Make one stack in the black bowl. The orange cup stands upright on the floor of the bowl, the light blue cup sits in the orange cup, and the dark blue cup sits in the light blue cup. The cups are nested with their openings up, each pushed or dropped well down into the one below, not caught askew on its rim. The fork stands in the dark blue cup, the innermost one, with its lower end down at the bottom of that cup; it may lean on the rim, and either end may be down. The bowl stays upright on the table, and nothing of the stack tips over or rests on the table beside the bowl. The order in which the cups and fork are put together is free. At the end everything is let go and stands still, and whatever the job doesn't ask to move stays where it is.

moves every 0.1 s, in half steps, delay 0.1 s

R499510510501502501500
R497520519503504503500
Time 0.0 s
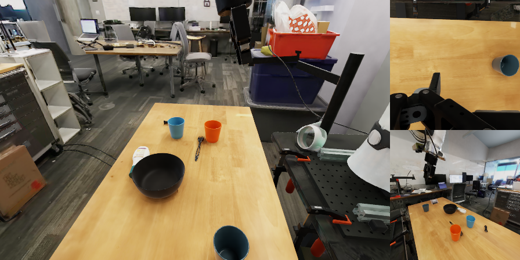C532 R530530364526593474486477404088e622431352

R492548549506512505500
R490574577509518508500
R491598604512524511500
R490614620515526510500
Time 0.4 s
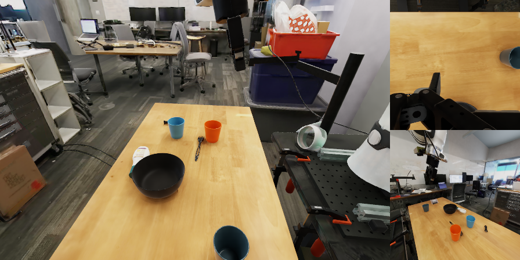C532 R528536370522594475482479404088e621432353

R489622624518528510500
R489622624518528510500
R486622624519528509500
R486622624519528509500
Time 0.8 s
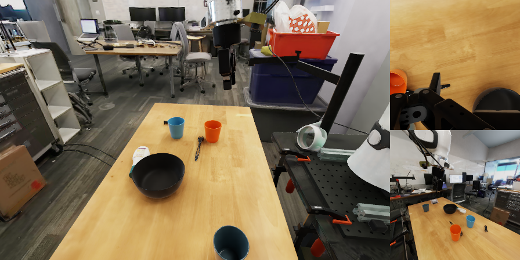C532 R526554388512597480468484406088e613433356

R483622624519528509500
R483622624519530506500
R482622623519532506500
R477622622517534507500
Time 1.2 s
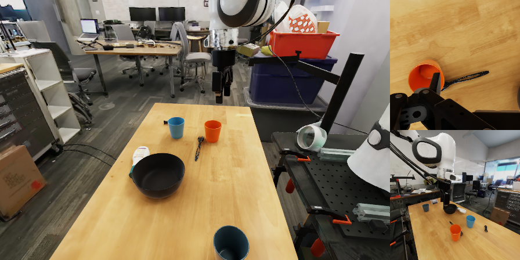C532 R525572407505599489457492410088e602437361

R473616618516532506500
R471610614514530505500
R473600588513524503500
R476590567509518502500
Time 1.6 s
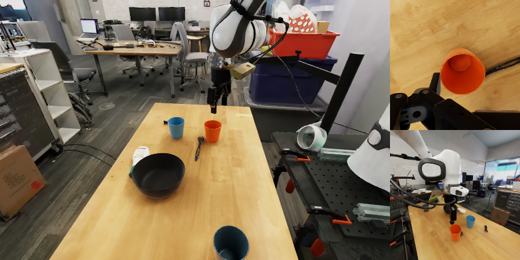C532 R523589422501600497444498417088e588444367

R480570538504512501500
R480550522501508501500
R481528512500506503500
R482510508499504504500
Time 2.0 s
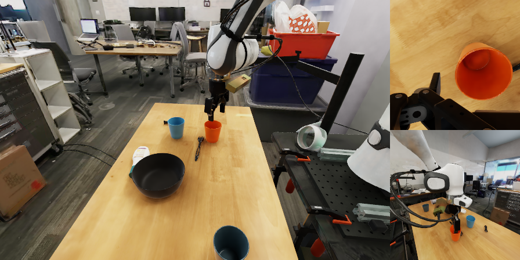C532 R522600428502600500440501420088e580451371

R486502506499504504500
R488498508
R489498506
R490498505
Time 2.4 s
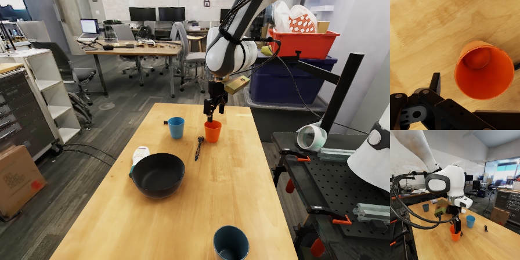C532 R522601428502600500440501420088e579452371

R492500503
R495502503
hold
hold
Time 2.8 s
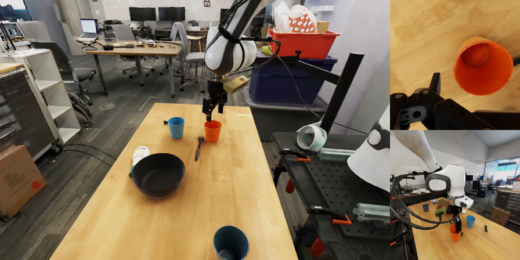C532 R521600429500600499439500421088e579452372

hold
hold
hold
hold
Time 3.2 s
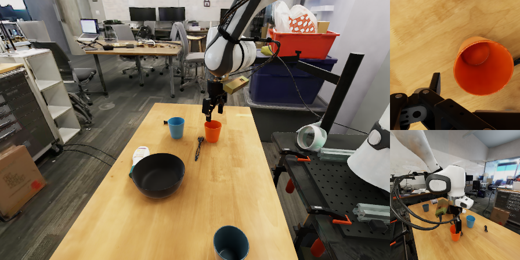C532 R520601429500600499439500421088e578453372

hold
R498514496
R495530490
R494538489
R494542489
R495530493
R496516499
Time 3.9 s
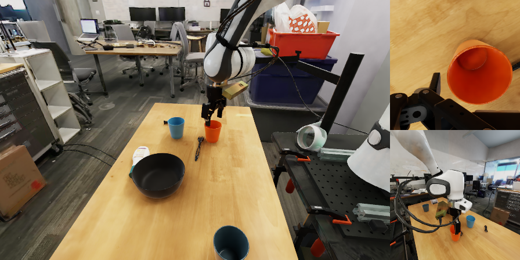C532 R520606427500600499439500421088e576455373

R497506503
hold
hold
hold
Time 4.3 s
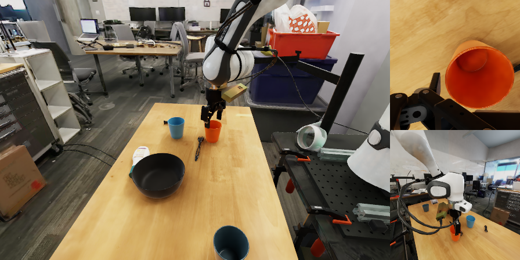C532 R519607427500600500439500421088e575457373

R500512500
R499524501
R499532501
R497534503
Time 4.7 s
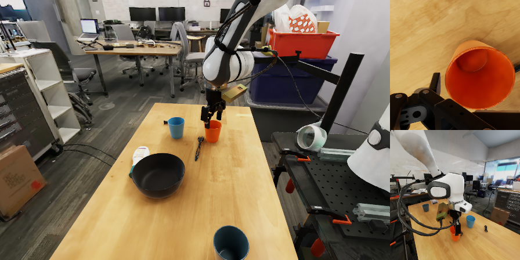C532 R519609427500600499439500421088e574457374

R499530501
R500522500
R500514500
R500506500
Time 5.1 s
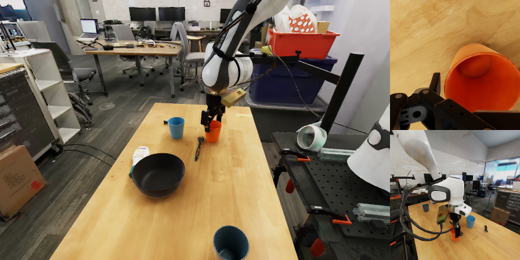C532 R519613427500600499439500421088e573460375

hold
hold
hold
R500500500500500500460
R500500500500500500460
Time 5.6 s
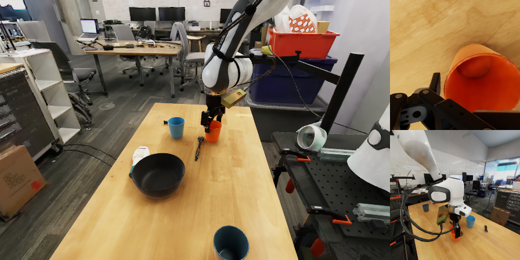C532 R519613427500600499439500421087e572460375

R500500500500500500460
R500500500500500500460
R507478495500500500460
R512458489500500500460
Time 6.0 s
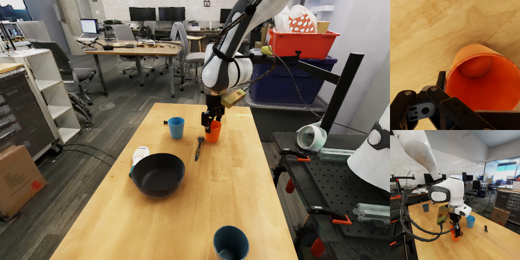C532 R519613427500600499439500421077e572460375

R507418483
R506382476501498499490
R488360447500490497490
R473354419500486497490
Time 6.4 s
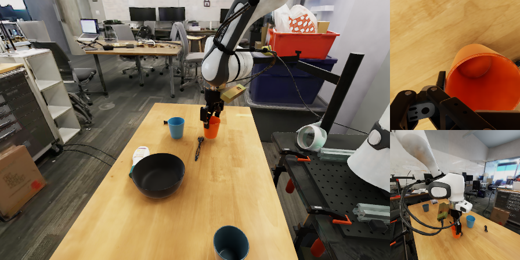C532 R517606427499600500440499420077e575456373

R448386387498480496490
R434424369500476494490
R428462361501474493490
R424488363502472494490
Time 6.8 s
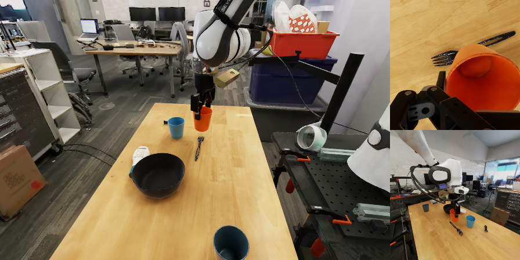C532 R505590412497600499450498413077e581448364

R420496367504472493490
R417500373504472493490
R412500376504472493490
R408502378504472493490
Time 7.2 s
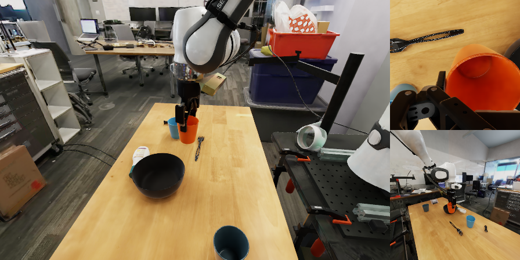C532 R492589390497600498465497406077e578449357

R413502388505474494490
R417504397507476493490
R431504418507480493490
R441504434507484493490
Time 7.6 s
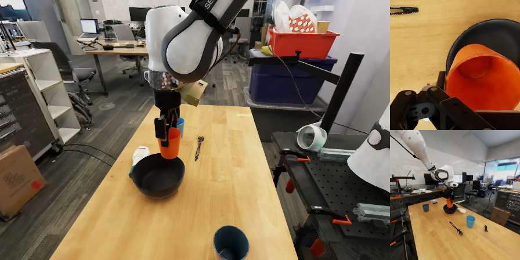C532 R478588370497600497480497402077e573453352

R459504458507490493490
R473502476507494493490
R488502492507498495490
R496500502507500495490
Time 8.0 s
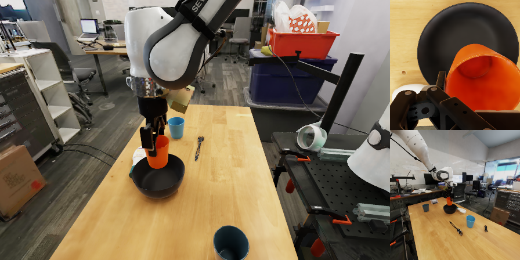C532 R471589362498600497487497401077e569456350

R503498505507500495490
R504498504507500495490
R506498505507500495490
R506498505507502495490
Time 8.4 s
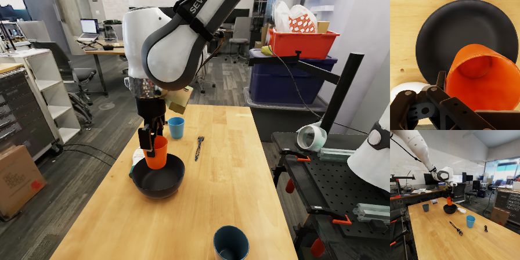C532 R470589362498600498487497401077e569457350

R506498502505502494490
R504498501504502496490
hold
hold
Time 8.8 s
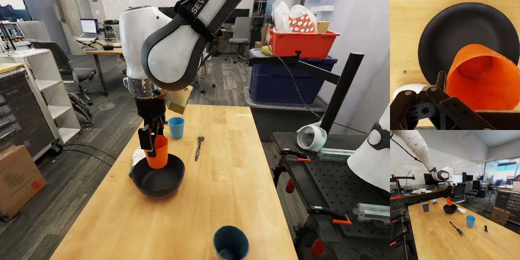C532 R471589362500600500487500401077e569457349

hold
hold
hold
hold
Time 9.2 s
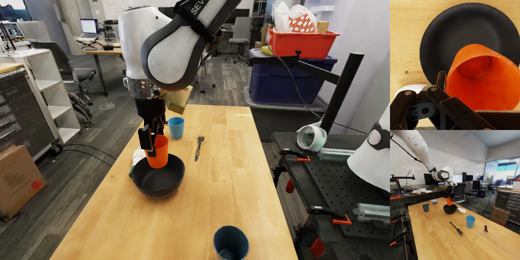C532 R471589362500600500486500401077e568457349

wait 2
R499514501
R497530503
R496538504
R493542505
R490530505
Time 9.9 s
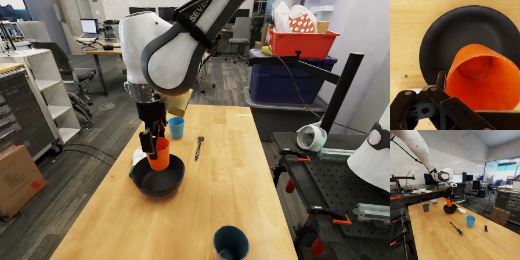C532 R472592363502600501486501401077e567459349

R489518503
R489508503
R490502502
R493500502
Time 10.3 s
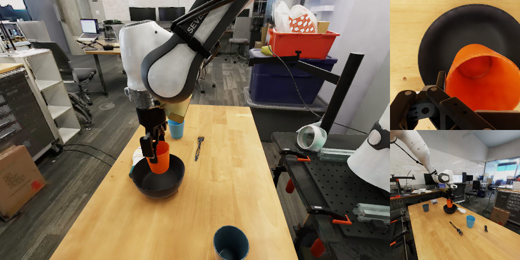C532 R471595363502600501486501401077e565461349

hold
R500514500
R501524499
R500550497
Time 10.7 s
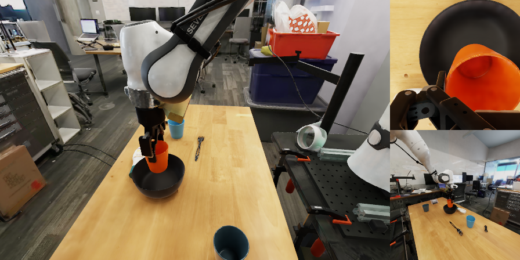C532 R470596364500600501486501401077e565461349

R500570494
R495578493
R494576492
R491558492
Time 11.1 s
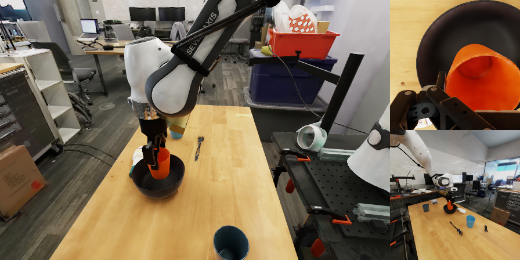C532 R471605364501600502486502401077e562465349

R491540492
R491524492
R491514492
R494508492496498502514
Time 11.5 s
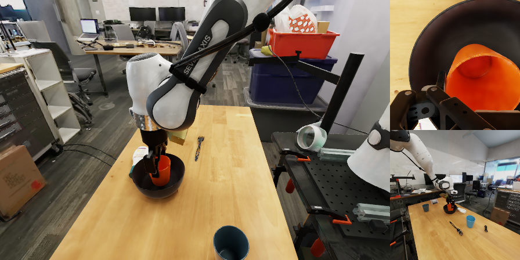C532 R471611364501600502486502401077e559470349

R497504492496498502512
R498504490494498500512
R499502492494498500506
R508480491
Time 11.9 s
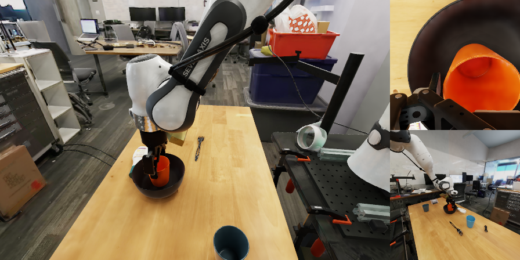C532 R470612364500600502486502401089e558470349

R518460489
R520430504497502500500
R527406518
R529422563497510497500
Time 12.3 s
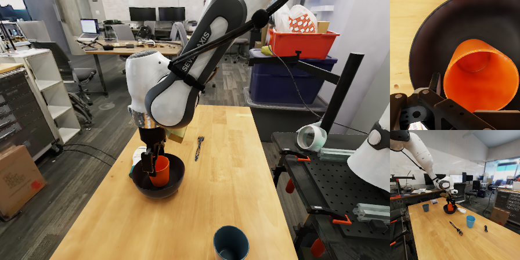C532 R469608365499600501486501401089e559469350

R532448606497516495500
R537474642497522495500
R539492661497526495500
R535496665497528495500
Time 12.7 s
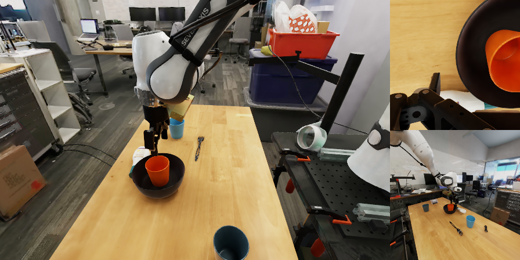C532 R471601381498600501477501403089e563465356

R527496663497528495500
R521500660497526497500
R515502661497526497500
R515506649497524497500
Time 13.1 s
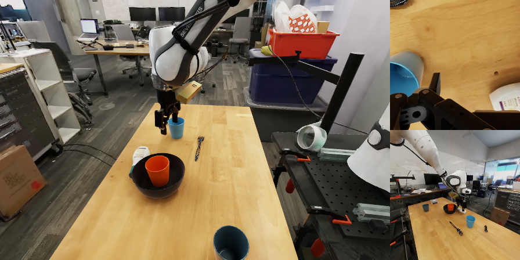C532 R476600409499600501462501408089e563467366

R511506641497524497500
R506520607497518497500
R502534579497514497500
R497542540496508496500
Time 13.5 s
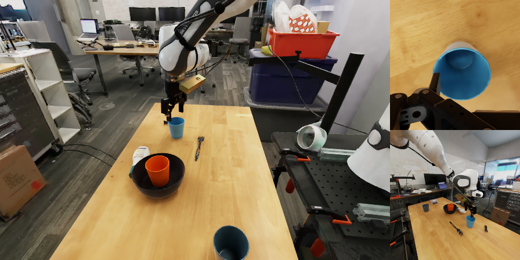C532 R479601431499600501451501413089e563472374

R492542515
R493530499
R493514493
R495504493
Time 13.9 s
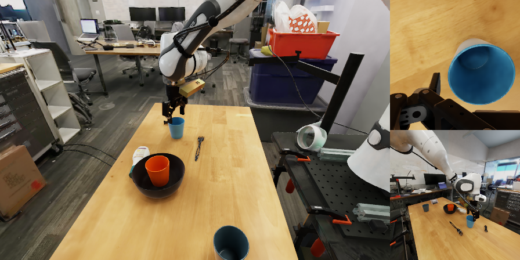C532 R478607435499600501448501414089e561477377

R497498492
R499496492
R499498492
R501498493
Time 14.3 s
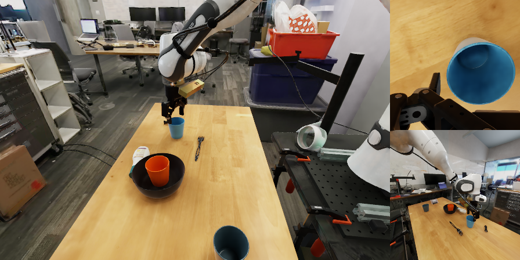C532 R478607435500600500448500414089e561478377

R501500496
hold
hold
hold
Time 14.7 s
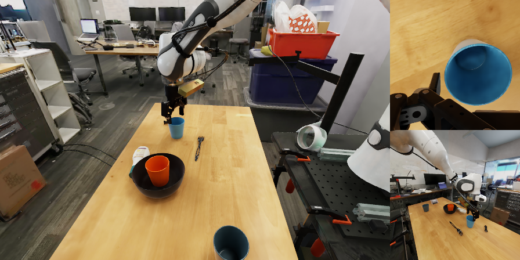C532 R478607434500600499448500414089e560478377

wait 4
R500512503
R500524503
R500532503
R499536504
R499530504
R499524504
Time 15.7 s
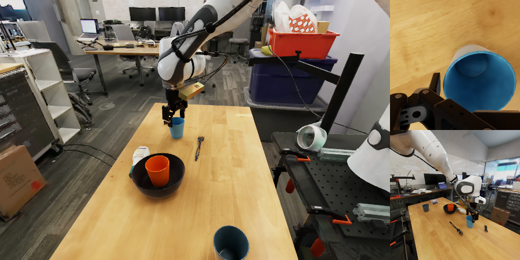C532 R479611434502600499449500414089e560480377

R498514506
R496506504
R495500506
R495500506
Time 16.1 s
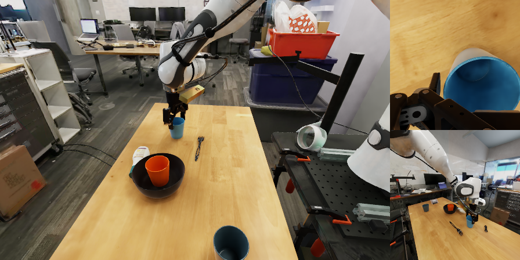C532 R479613434502600499449500414089e559482378

R496500504
R496500504
R497502503
hold
hold
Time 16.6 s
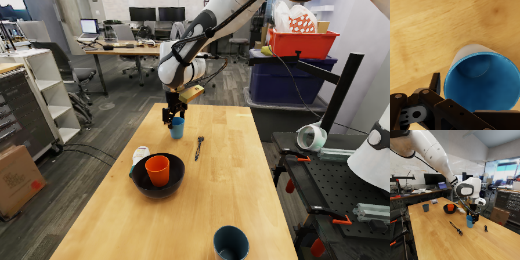C532 R478613435501600500449500414089e559482378

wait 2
R503498497
R503498497
R503498497
R503498497
R500496497
R500496497
R500496497
R501496499
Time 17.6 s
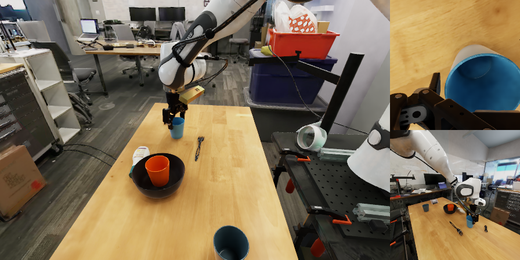C532 R479614435501600500448500414089e559482378

R501496499
R501496499
R501496499
R501496499
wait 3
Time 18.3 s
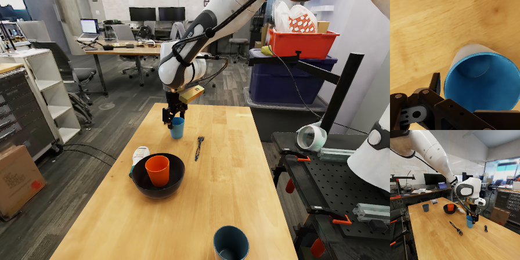C532 R478613435500600500448500414089e559482378

hold
hold
hold
R500500500501498499460
R500500500501498499460
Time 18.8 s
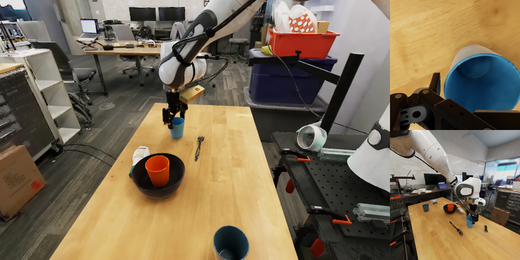C532 R479613434500600499448500414087e559481378

R500500500501500499460
R501500501501500499460
R508478497501500499460
R514458491501500499460
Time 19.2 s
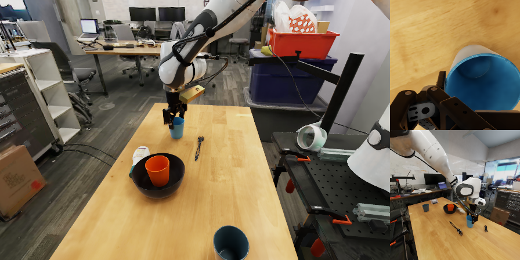C532 R479613434500600499449500414077e559481378

R512414484
R510378477501498499490
R507356447501492499490
R505350422503488497490
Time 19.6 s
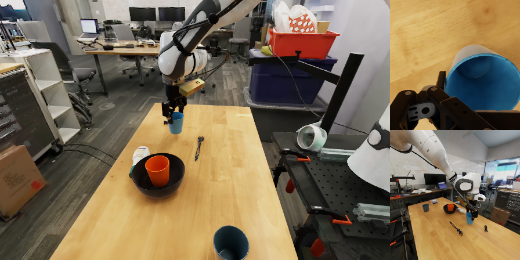C532 R477600432499600499450498413077e563473374

R501382381501484496490
R498416354502482494490
R497458337504480496490
R494486332504480496490
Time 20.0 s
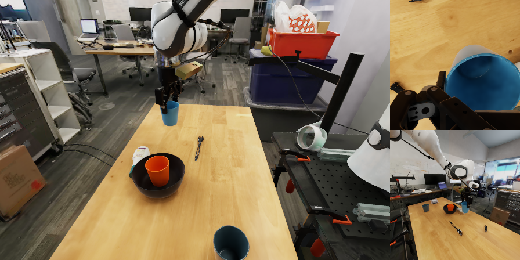C532 R475585415498600498459498409077e568462367

R493500333504480496490
R489502338506480500490
R487500349506480500490
R487496358506482502490
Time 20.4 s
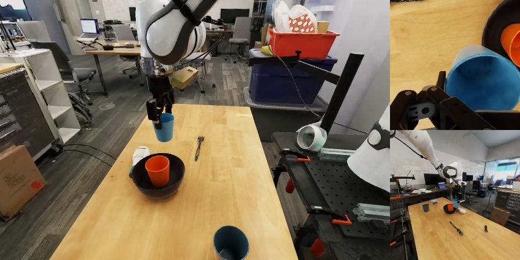C532 R473584383501600498473498404077e569457356

R487494385506486502490
R489494407506490502490
R491494441504494501490
R491494465
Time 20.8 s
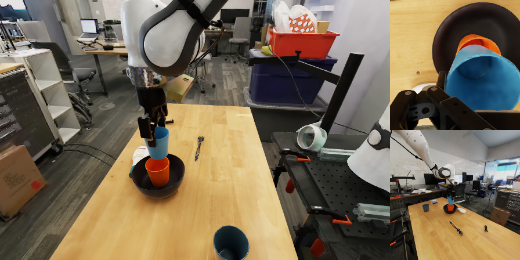C532 R471584366501600498481498402077e570456351

R494496489
R495496503
R496496507506504502490
R495496509506504502490
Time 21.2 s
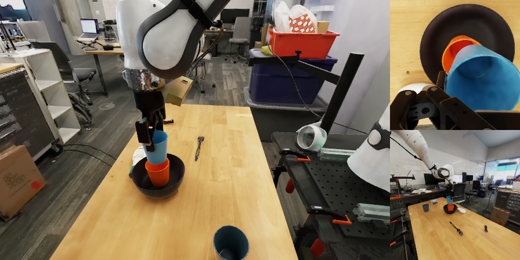C532 R471584362501600498483498402077e570455349

R495496509504504501490
R493496507
R495496506
R496496504
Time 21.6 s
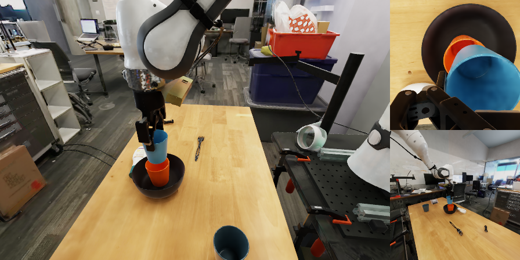C532 R471584363501600499482499402077e570455349

R496498504
hold
hold
hold
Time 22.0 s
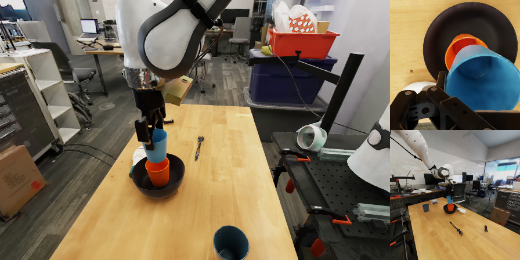C532 R471584363501600500481500402077e570455349

hold
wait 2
R497516503
R496532507
R495544509
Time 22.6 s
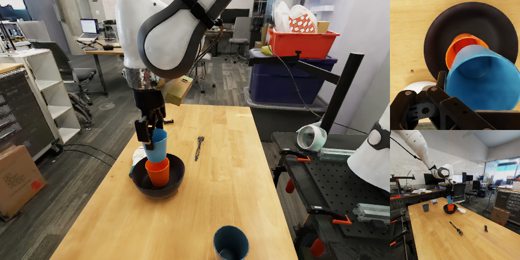C532 R471584363501600500481500402077e570455349

R494552510
R493542507
R492530506
R490518505
